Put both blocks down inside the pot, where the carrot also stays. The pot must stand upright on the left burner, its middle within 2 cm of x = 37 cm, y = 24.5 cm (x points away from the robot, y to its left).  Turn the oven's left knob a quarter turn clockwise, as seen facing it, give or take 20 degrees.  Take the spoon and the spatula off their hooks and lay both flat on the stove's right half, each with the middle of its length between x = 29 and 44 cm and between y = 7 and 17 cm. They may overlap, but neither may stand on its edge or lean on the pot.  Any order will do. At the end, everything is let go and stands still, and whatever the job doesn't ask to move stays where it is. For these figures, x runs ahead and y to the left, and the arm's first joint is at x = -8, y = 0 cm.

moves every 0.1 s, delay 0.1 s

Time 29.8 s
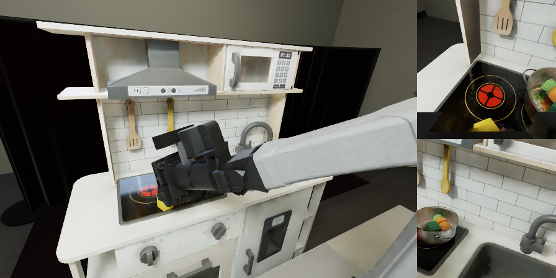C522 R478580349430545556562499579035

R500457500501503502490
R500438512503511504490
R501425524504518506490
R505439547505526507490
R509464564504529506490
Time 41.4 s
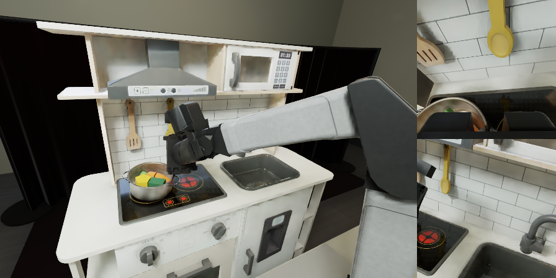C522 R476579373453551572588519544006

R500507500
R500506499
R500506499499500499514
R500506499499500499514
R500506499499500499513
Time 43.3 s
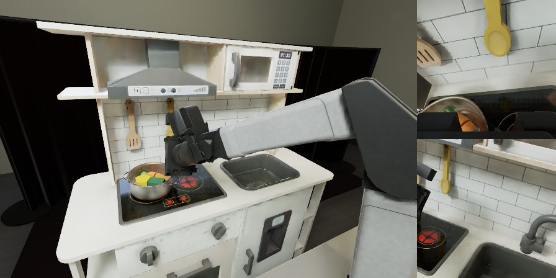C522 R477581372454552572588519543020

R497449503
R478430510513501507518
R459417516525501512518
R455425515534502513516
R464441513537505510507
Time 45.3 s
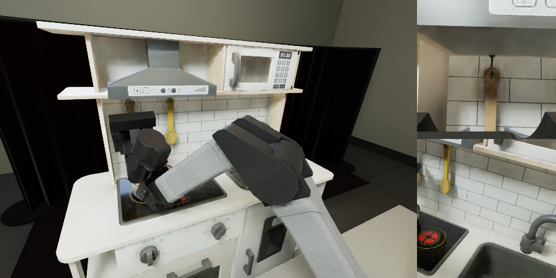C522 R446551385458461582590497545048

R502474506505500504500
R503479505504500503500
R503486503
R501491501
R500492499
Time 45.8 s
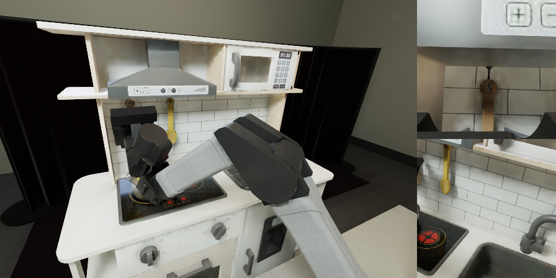C522 R446546387459457580590498544048

R501494499
R501496499
R501497499
R501497499
R501497499
R501497499
R501497499
R501497499
R501497499
R501497499
R501497499
R501491499500500501486
R501486498500500501486
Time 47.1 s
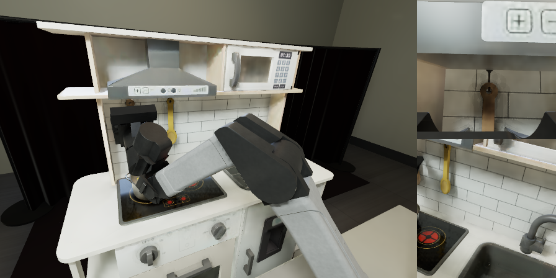C522 R446545387459456580590498544039

R501486498500500501469
R501486498500500501478
R500489498500500501486
R500492499500500501495
R500493499
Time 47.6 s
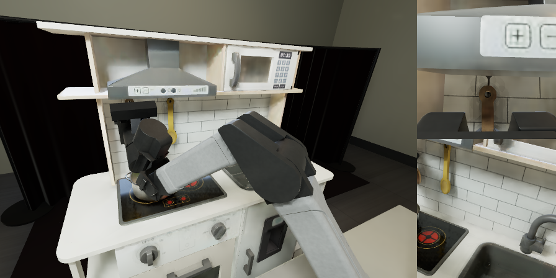C522 R446544387459457580590498544013

R500493499
R500491497
R501488495
R502486494
R504484494
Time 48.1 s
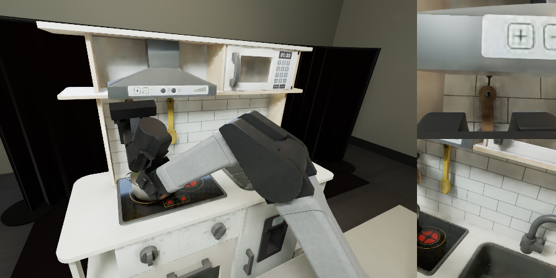C522 R446544387459458581590497544013

R505483493
R506482491502500503490
R507482488502500503490
R508483485502499503490
R510486482502499503490
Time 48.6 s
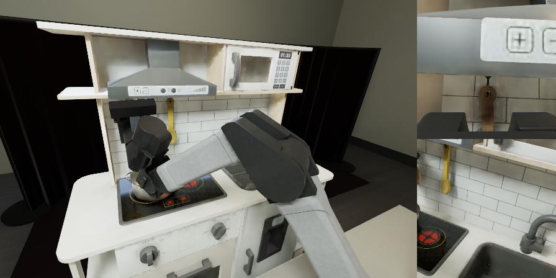C522 R447543387459459582590496543013

R511489480502499503490
R511494480503500503490
R511502481
R507510488
R505510492
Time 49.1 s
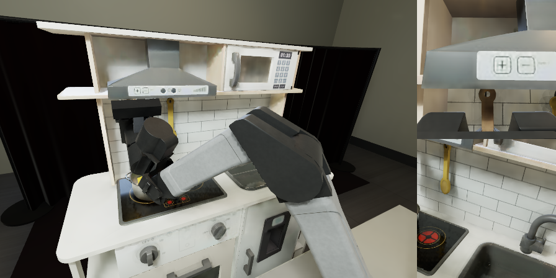C522 R450540381460455580590499544013

R504510495
R503510496
R503510496
R503510496
R501509497
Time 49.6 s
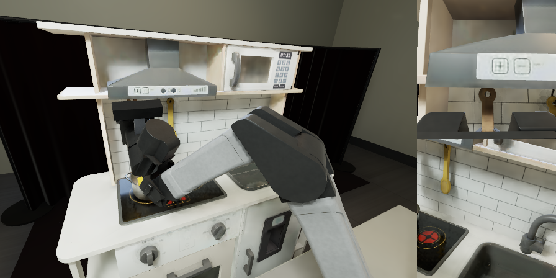C522 R451540380460455580590499544013

R500508499
R500506500
R500505501
R500503501
R500502500
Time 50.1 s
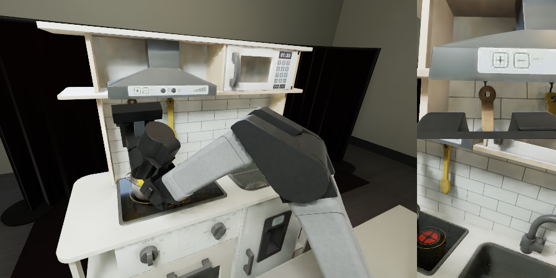C522 R451542379460456580590498544013

R499502500
R499502500
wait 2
R502504496496499498490
R504507491493499497490
R514510486484500494490
R523507483478500493490
R538502488473501494490
R547497496470502497490
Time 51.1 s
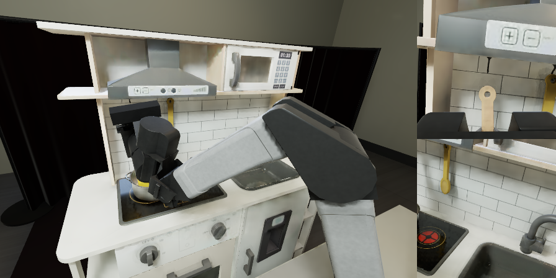C522 R455551375453481586588488545013

R550501500468503498490
R551507507468504499490
R545511509468503500490
R538512507469502502490
R535520505468501501490
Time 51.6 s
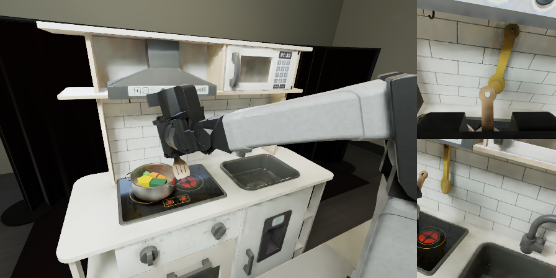C522 R481562374464535586589486543013

R534528504468500500490
R533536503467499499490
R531545503466499496490
R516546503471499497490
R502542502476498498490
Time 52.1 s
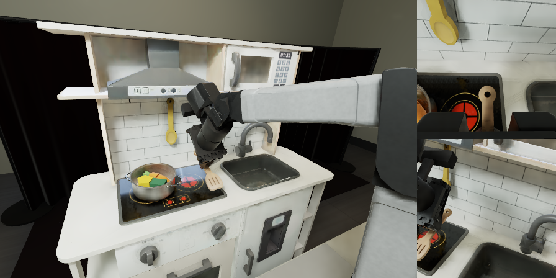C522 R503579376478576561590492543013

R493526501484498501490
R491514503490499503490
R493504504495500503490
R495501505496501503490
R497502505496501502516
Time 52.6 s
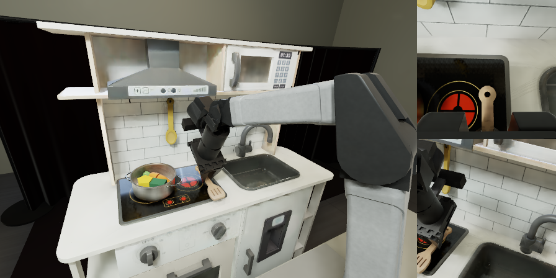C522 R502586375478583551589495546013

R497503505497501502516
R498503504497501502514
R498503504497501502500
R498503504497501502500
R498502502
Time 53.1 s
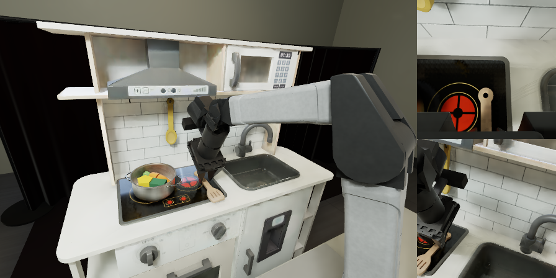C522 R502587376477584549589497546027

hold
hold
hold
hold
hold
